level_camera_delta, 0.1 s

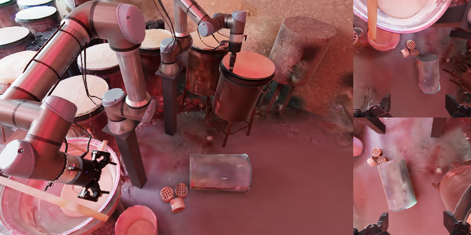R 340 689 1056, 2 98 -19, 29 18 94, 88. L -223 630 309, 37 88 29, 15 -37 92, 88. Camera 1602, 0 73 68, 100 0 0

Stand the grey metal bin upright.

R467512451499515502500 L540508508502484496500
